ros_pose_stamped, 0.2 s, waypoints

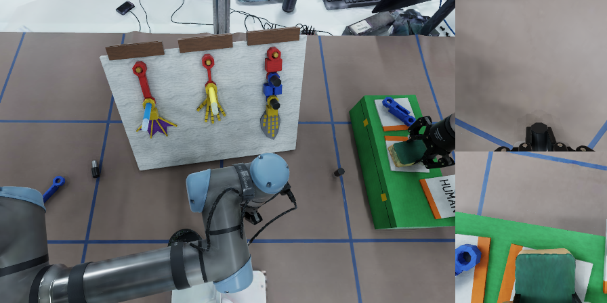R 439 -561 122, 0 0 -100, -98 -18 0, 57. L 299 -64 34, -8 13 -99, -87 -50 1, 21. Camera 199 -14 797, 34 -2 -94, -1 -100 2
right_pose: {position: {x: 0.4390, y: -0.5612, z: 0.1223}, orientation: {x: 0.768, y: -0.640, z: -0.001, w: 0.001}}
right_gripper: {position: 0.0571}
left_pose: {position: {x: 0.2994, y: -0.0635, z: 0.0343}, orientation: {x: -0.862, y: 0.501, z: 0.069, w: 0.036}}
left_gripper: {position: 0.0209}

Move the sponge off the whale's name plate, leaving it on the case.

right_pose: {position: {x: 0.4390, y: -0.5605, z: 0.1232}, orientation: {x: 0.770, y: -0.637, z: 0.000, w: 0.002}}
right_gripper: {position: 0.0415}
left_pose: {position: {x: 0.2992, y: -0.0646, z: 0.0215}, orientation: {x: -0.858, y: 0.507, z: 0.073, w: 0.041}}
left_gripper: {position: 0.0046}
